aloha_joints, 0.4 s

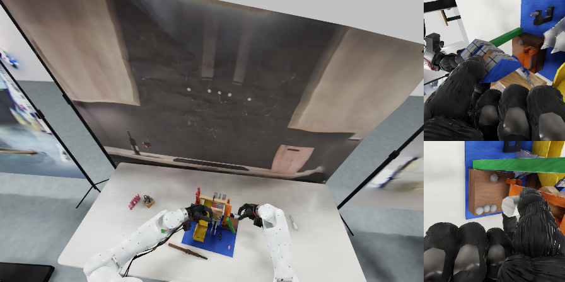R joints -74 -62 83 -93 -31 20 67, 451 -181 153, -23 88 -42, -68 16 72, 15, tips 0 -126 181, -7 -160 180, -4 -125 121, 9 -127 111, 20 -126 101. L joints 59 -47 -36 -104 -17 15 -15, 406 -28 214, -29 -95 -6, 82 -21 -53, 0, tips 12 134 178, 3 154 177, 1 125 124, 13 124 111, 23 124 101. Camera -57 -39 1274, 71 3 -71, 5 -100 1
[1.026, -0.822, -0.635, -1.816, -0.298, 0.261, -0.262, 0.00, 0.012, 0.134, 0.178, 0.003, 0.154, 0.177, 0.001, 0.125, 0.124, 0.013, 0.124, 0.111, 0.023, 0.124, 0.101, -1.284, -1.077, 1.445, -1.629, -0.535, 0.345, 1.170, 0.16, 0.000, -0.126, 0.181, -0.007, -0.160, 0.180, -0.004, -0.125, 0.121, 0.009, -0.127, 0.111, 0.020, -0.126, 0.101]

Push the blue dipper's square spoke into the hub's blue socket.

[1.011, -0.847, -0.628, -1.772, -0.290, 0.247, -0.270, 0.00, 0.012, 0.134, 0.178, 0.003, 0.155, 0.177, 0.001, 0.125, 0.124, 0.013, 0.124, 0.111, 0.023, 0.124, 0.101, -1.284, -1.077, 1.445, -1.629, -0.535, 0.345, 1.170, 0.00, -0.001, -0.126, 0.181, -0.007, -0.161, 0.180, -0.004, -0.125, 0.121, 0.009, -0.127, 0.110, 0.020, -0.126, 0.100]
